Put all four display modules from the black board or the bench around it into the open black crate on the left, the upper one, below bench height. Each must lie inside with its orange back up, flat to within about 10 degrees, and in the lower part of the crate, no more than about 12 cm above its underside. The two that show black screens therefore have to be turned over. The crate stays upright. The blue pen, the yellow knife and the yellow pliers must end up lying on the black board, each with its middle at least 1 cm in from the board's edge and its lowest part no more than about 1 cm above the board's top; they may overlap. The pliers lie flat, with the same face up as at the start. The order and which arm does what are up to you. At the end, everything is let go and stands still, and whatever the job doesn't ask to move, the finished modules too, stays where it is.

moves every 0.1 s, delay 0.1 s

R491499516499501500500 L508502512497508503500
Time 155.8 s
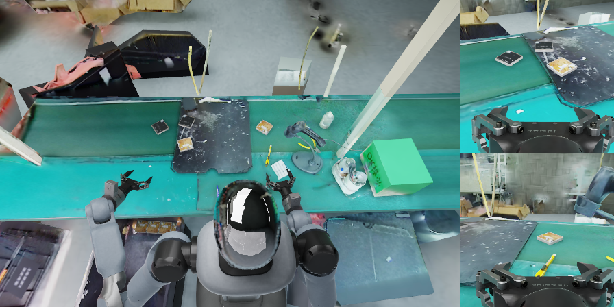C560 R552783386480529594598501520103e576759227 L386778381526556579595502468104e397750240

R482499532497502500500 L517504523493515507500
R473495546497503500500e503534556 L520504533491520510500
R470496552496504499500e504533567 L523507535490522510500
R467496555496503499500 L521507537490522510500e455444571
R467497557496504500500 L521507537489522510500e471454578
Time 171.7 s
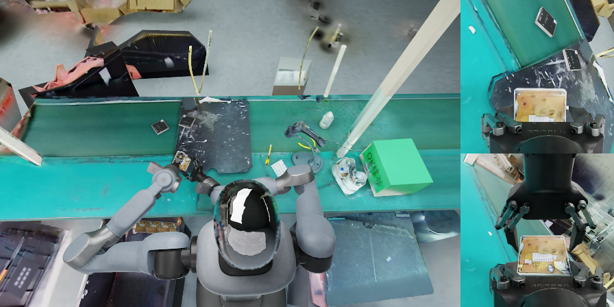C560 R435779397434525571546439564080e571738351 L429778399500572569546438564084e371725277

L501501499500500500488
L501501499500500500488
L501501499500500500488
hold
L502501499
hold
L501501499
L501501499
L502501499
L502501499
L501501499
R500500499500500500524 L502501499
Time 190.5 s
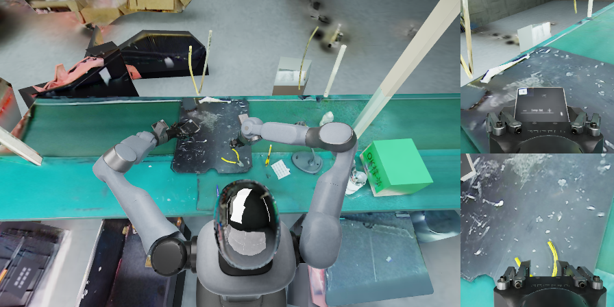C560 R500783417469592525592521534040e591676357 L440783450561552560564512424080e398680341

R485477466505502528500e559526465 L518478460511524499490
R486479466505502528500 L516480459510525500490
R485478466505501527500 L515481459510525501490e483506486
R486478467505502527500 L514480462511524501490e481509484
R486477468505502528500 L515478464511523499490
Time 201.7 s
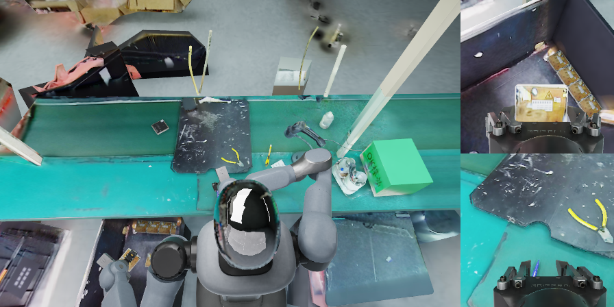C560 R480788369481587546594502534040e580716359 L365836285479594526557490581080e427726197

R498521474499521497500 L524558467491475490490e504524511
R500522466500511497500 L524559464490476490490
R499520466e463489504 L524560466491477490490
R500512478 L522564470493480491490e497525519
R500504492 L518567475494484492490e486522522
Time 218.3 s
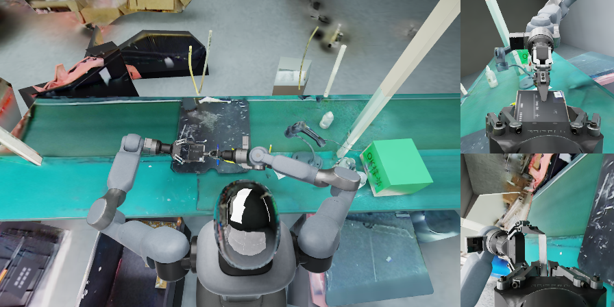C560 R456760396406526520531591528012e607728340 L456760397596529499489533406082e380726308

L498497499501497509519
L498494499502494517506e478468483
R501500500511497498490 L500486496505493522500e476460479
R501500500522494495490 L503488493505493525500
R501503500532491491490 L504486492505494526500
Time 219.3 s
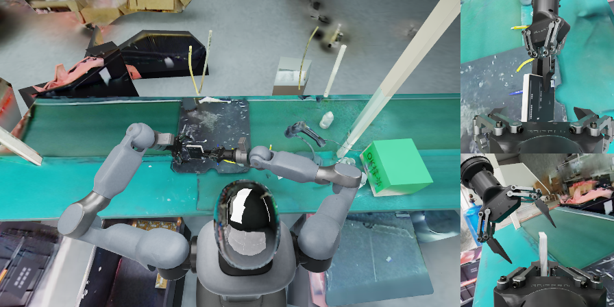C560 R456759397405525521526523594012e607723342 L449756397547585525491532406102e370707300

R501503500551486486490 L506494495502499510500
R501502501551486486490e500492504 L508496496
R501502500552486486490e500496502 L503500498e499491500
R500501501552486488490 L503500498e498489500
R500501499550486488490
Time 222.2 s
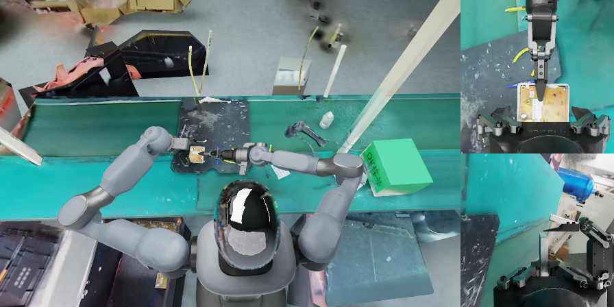C560 R456758397406526521468409472012e606712348 L454762397535589528489534406092e371702305

L501501499499500500478
L501500501500500500486
L502500501500500500486
L502500501500500500486
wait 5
R500500500500500500529
R500500500500500500529
R500500500500500500524
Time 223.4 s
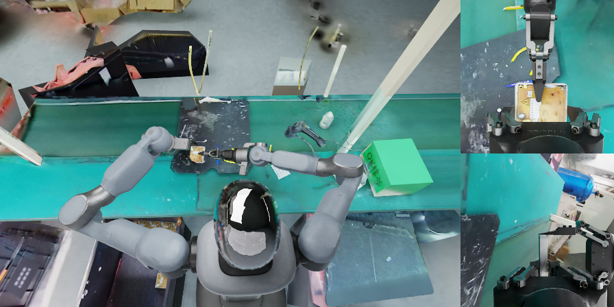C560 R456758397406526521469409472024e607712347 L454763396534590528489533406080e371702305

R501500501500500500508
R520495496 L479505501500498499490
R540490492 L459511502500496498490
R552494495496508505500 L443515486500486496490
R550500495491514511500 L444514469500478493490
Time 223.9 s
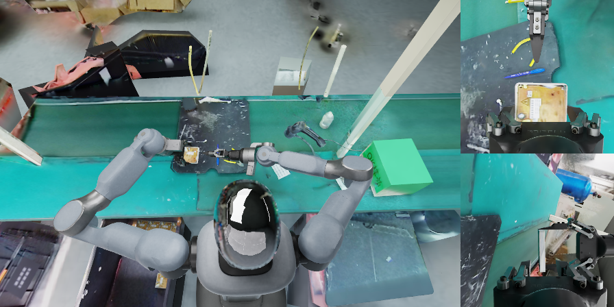C560 R466755396406525522470408474040e614710342 L444765396535589530495534406080e369700296

R538511497487518515500e525522461 L445514455500475493490
R526514502486520516500e514528470 L450514452500475493490
R521516502485520517500 L451516450499475492490
R523516504485520516500 L451516451499475492490
R523517504485520516500 L449516451500475492490
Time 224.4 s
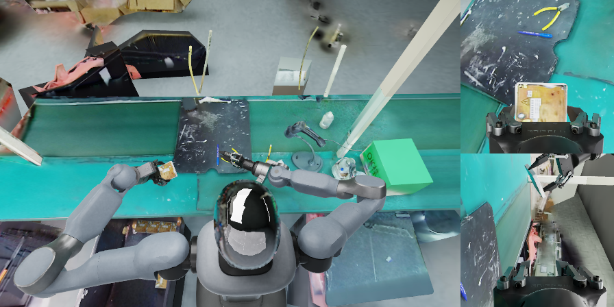C560 R483759398413508549493400503040e624719327 L416771376530583547543533416080e367685257

R522516504486520516500 L450515452500475492490e524452450
R522517504486520516500 L449516452499474492490e525455460
R521516503486519517500 L448516451499474492490
R521516503486519517500 L449515452499474491490
R521517504486520516500 L447515453500474492490
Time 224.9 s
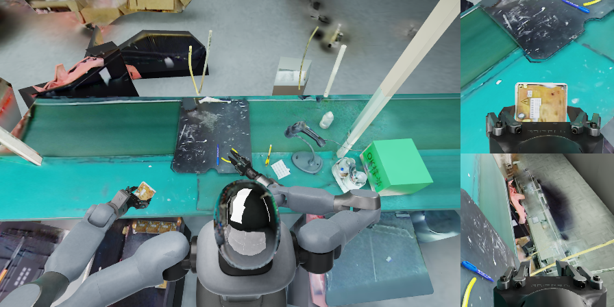C560 R495766401435501576528408526040e623732318 L390778352517578560581524446080e379666233

R520516503486520516500e487534478 L445513455500474492490
R520516503485520517500e486534477 L444514454500473492490e516485486
R522516504485520517500 L444514455500473492490e512487491
R522515504486520516500 L445517451499473492490
R522515504486520516500 L451522452498472492490
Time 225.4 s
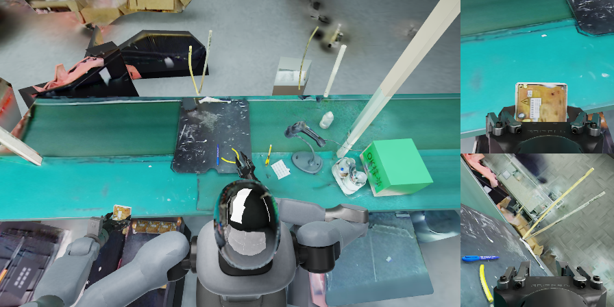C560 R506774404465510593564429531040e616748309 L364785329499576565599509491080e388659225

R521515503486520517500 L457527454498471492490
R522515504486520517500 L471536457497472492490
R522515504486520517500 L479542458495473492490e491512504
R522514504487520516500 L494551462494474491490e485516511
R522515504487520516500 L501556464493474491490
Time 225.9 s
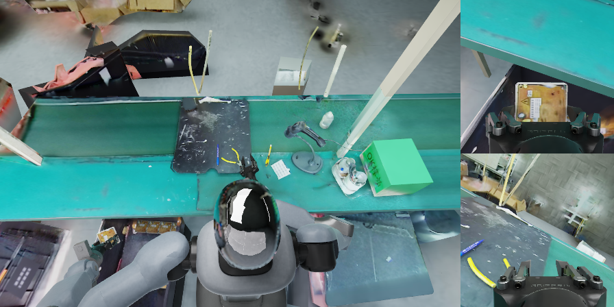C560 R517782406495529596590460517040e603762300 L348802306479581555591495541080e387664223

R522516504486520517500e470518494 L509560466492474491490
R523516505486520517500e469516498 L510560468492475491490
R523513506486520516500 L511561468492475491490
R524515505486520516500 L508561467492475492490e476535536
R534521507488518514500 L509561468492475492490e476536544
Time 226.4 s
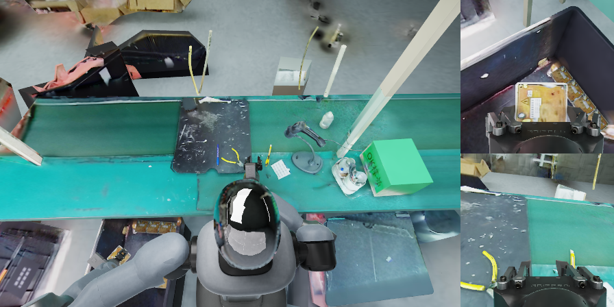C560 R528789408515555582599490489040e588771296 L353834287473591530559490580080e377680232

R545527509489516512500e501499504 L507560467491475492490
R549527510493510506500e524491503 L505560468492476492490
R547520513499504501500 L504560472493477492490
R528514506 L503564477494480493490
R512508500 L505568484496483495490e538581449
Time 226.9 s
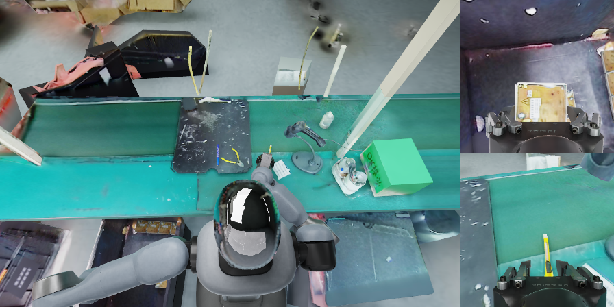C560 R546799414520566572596501472040e590770296 L359865270481598506518498598080e372703245

R501503499e511494506 L503569493498490497490e546585460
R501503499e513492508 L501569497499494498490
R502500501 L498568500500497499490
L499568499500498499490e548573515
R501502500 L500558496e546563521
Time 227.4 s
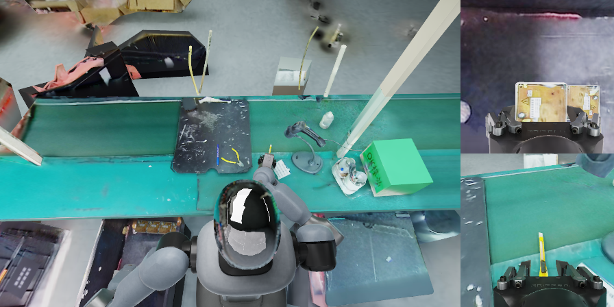C560 R547800413520567572596502472040e594768298 L363900268488599501507500600080e391741236

R501502500 L498548496499497499490
R502502500e509494506 L495533496
R502501500e510493507 L495523495e523526525
R503500500 L498517494e521521518
L501515497501497500490
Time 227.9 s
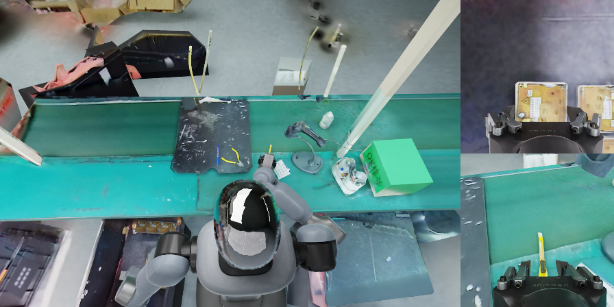C560 R547800413520567572596501472040e596767299 L363919267489599500507501600080e406762249

L499509499
L499505496
Re506495505 L501502497499500500518
Re507495505 L502501499500500500518e509505499
L503501501500500500515e509505498
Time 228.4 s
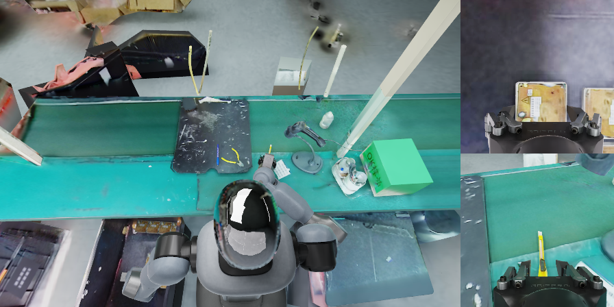C560 R548800413520567572596501472040e597766300 L362922266489599500506501600087e409766255

L504501501501498499505
hold
hold
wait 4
R503507510500499500500 L499487499
R505513520 L499474499
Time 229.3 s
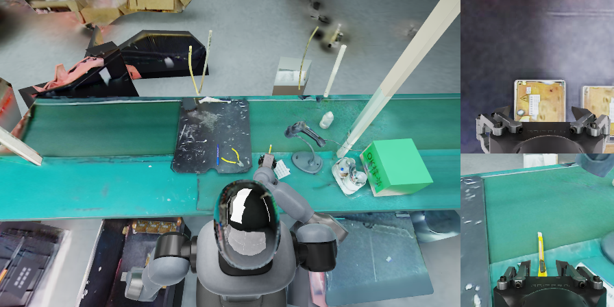C560 R547801414520567572596501472040e598765301 L363922266489599500505500600096e411766252

R508515519 L498464503
R506514513 L499461510e500479455
R502514508 L497452510e500475455
R502512507 L496445507
R500509504499499500491e502497505 L495440507
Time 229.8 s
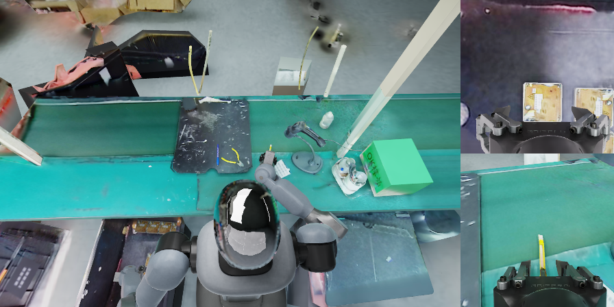C560 R550807421520567572596501473040e598764304 L361902265489599499504501600096e410754230

R500505502500499500491e503497505 L494438508
R501501501500500499463 L495437508
R501501500500500499467 L495437506
R499500501500500500479 L495439506
R499501500500500500492 L495441505
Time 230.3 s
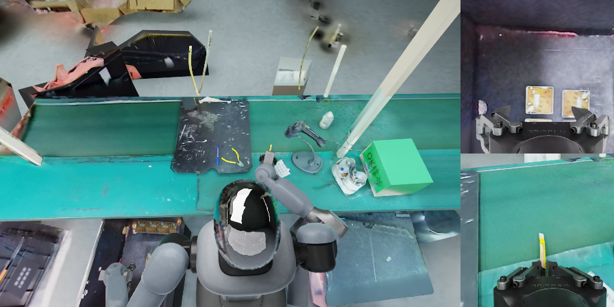C560 R550809422520567572596500473009e598764305 L357872266490599500504501600096e407736213

R499501500500500500492 L496449504e488460485
R499501500500500500492 L496456503e486461490
L499476501
Re502498503 L501493500
Re502498503 L503500500
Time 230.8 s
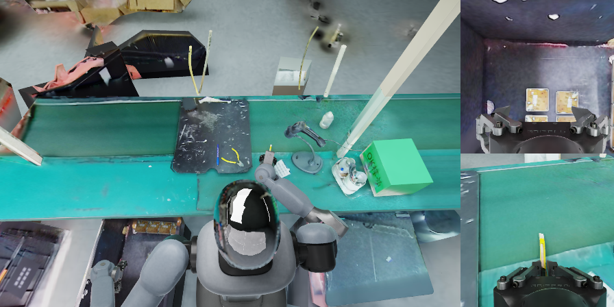C560 R550809422520567572596500473009e598764305 L355852267489599501505500600096e404722207

L502500499
L502500499
L502500499
L502500499
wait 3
R493481504
R486463509500499500492
R466457526502493501492
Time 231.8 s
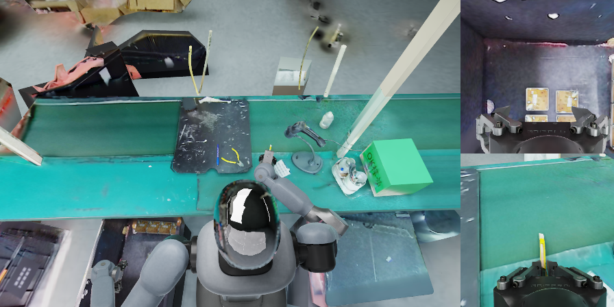C560 R549806422520568571596499474009e597763308 L355852267489599501505500600096e404721207

R453466536502489501492
R446481540501487500492
R445490540500486500492e481483545
R452501537500489499492e484480542
R459505535501491499492
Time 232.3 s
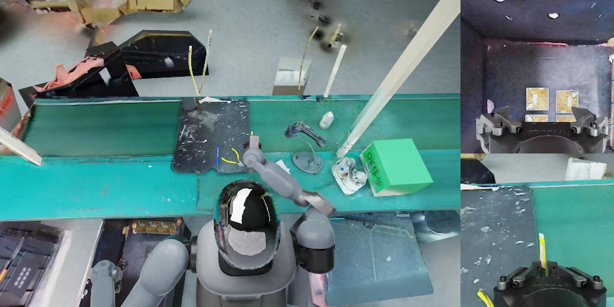C560 R523795438503567574600501494009e587759324 L355852267489599500505500600096e404721207

R471518523500495499492
R485526515
R494525507e497493510
R498517503e504490509
R502505504
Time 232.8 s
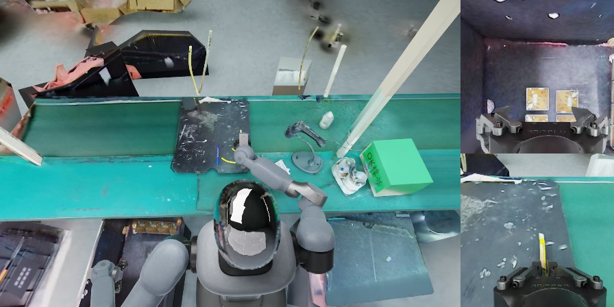C560 R511805446499568574600501501009e581755334 L355852267489599500505500600096e404721207

R501503503
R500500502501500500532
R500497502501500500532e505493505
R500497501500500500526e505493505
R502496502501500500509
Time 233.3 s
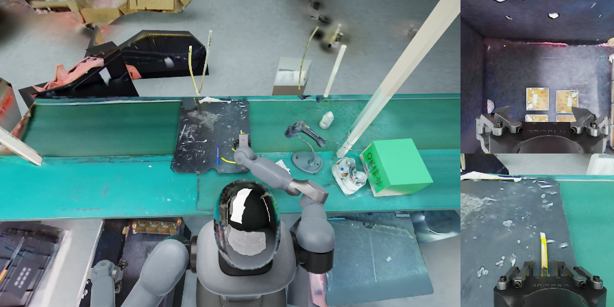C560 R511807446499567574600501501035e582753336 L355852267489599500505500600096e404721207

R501498501
hold
hold
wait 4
R500482497
R500464494
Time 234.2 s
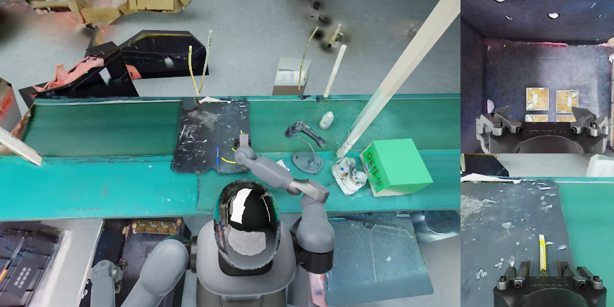C560 R512805446499567574600501501040e583752336 L355852267489599500505500600096e404721207

R500453487
R501453481
R503463472e521490498
R504471466e524490496
R503482479
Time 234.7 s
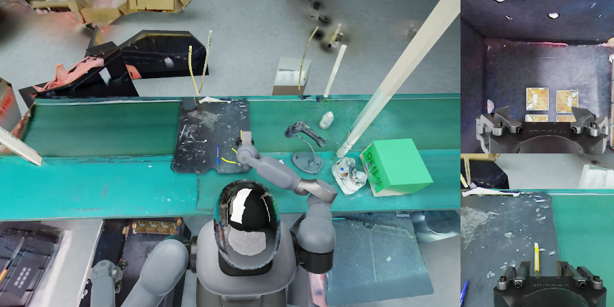C560 R515787436500567574600501500040e589749335 L355852267489599500505500600096e404721207

R497492493
R498500499
hold
hold
hold
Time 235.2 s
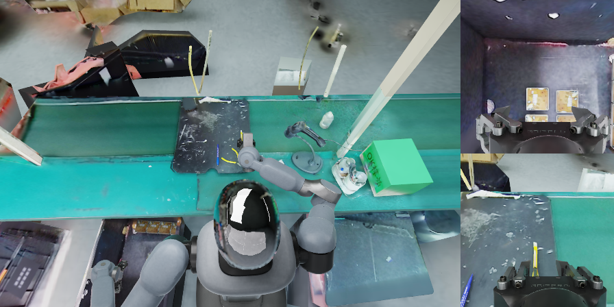C560 R515784433499566575600501501040e593748335 L355852267489599500505500600096e404721207

hold
hold
hold
hold
hold
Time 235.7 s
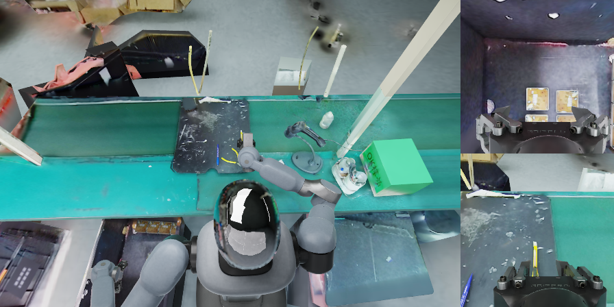C560 R515784433499567575600501501040e593748335 L355852267489599500505500600096e404721207

hold
hold
hold
hold
hold
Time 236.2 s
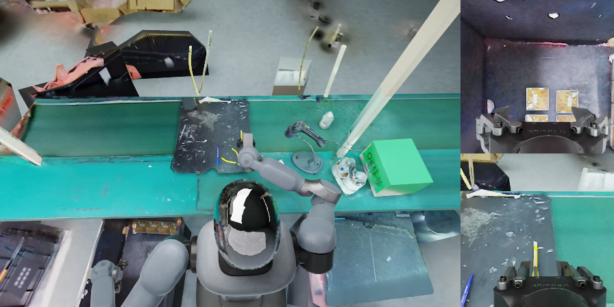C560 R515784433499567575600501501040e593748335 L355852267489599500505500600096e404721207

done
